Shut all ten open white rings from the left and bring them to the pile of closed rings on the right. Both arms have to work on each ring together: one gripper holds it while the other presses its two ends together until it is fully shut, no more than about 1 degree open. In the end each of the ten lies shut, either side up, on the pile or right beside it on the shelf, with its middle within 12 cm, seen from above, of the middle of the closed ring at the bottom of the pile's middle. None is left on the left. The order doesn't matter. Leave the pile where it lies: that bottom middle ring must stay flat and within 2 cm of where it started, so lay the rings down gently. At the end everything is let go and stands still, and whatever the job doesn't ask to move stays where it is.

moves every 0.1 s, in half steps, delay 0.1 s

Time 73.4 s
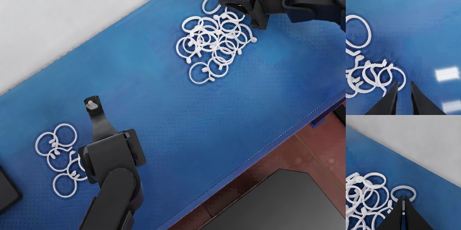C575 R522714370416549523526500597005e619667313 L470718290489598518593504537019e450654213

R498500499500500500514 L500522500
R498492506 L503528502
R501482508 L507524500
R508476506 L510518500
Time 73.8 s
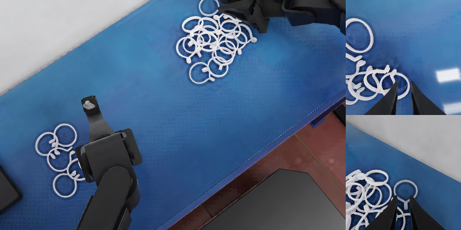C575 R522716368416550522525501597018e619668312 L468721291487597519593505537019e450654213

R516460505 L512514497
R528454503 L514512495
R543452489504496498523 L515510496500500497481
R552454474504492491523 L515510496501500498481
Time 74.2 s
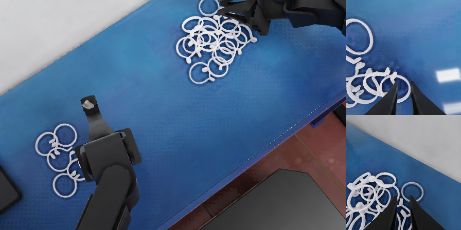C575 R523711364416551519523502597027e622668310 L468721291487597519593505537008e450654214

R537464480505494494513 L514510495498502499493
R527468470505494496500 L512508494
R528472456503492492500 L509508494
R532472454504490495500 L509508494
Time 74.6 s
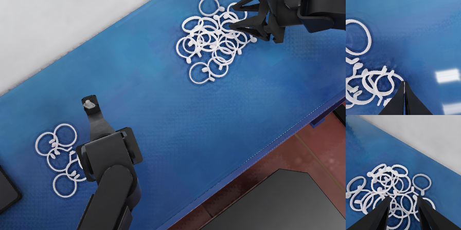C575 R528708354418556513517501599040e630668307 L468721292488597519593504538001e451655214

R533478455503490492500 L506508495
R532476454503490490500 L508508493
R526474452503490492500 L506508495
R525480454503490492500 L506504495
